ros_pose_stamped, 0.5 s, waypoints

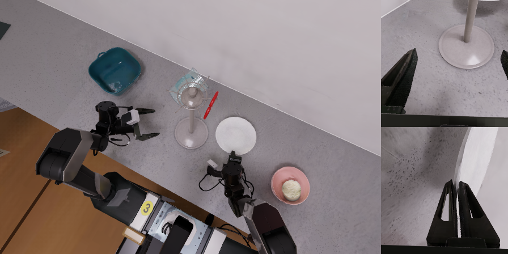R 360 -66 79, 79 25 -56, 53 18 83, 4. L 311 265 161, 62 -71 -33, -75 -66 -1, 88. Camera 128 7 990, 27 14 -95, 46 -89 0
right_pose: {position: {x: 0.3604, y: -0.0662, z: 0.0792}, orientation: {x: 0.518, y: 0.716, z: 0.375, w: 0.280}}
right_gripper: {position: 0.0039}
left_pose: {position: {x: 0.3108, y: 0.2650, z: 0.1607}, orientation: {x: 0.743, y: -0.341, z: 0.527, w: 0.233}}
left_gripper: {position: 0.0880}

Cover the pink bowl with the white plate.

right_pose: {position: {x: 0.3603, y: -0.0765, z: 0.0961}, orientation: {x: 0.502, y: 0.721, z: 0.392, w: 0.274}}
right_gripper: {position: 0.0000}
left_pose: {position: {x: 0.3106, y: 0.2648, z: 0.1607}, orientation: {x: 0.743, y: -0.340, z: 0.527, w: 0.233}}
left_gripper: {position: 0.0882}
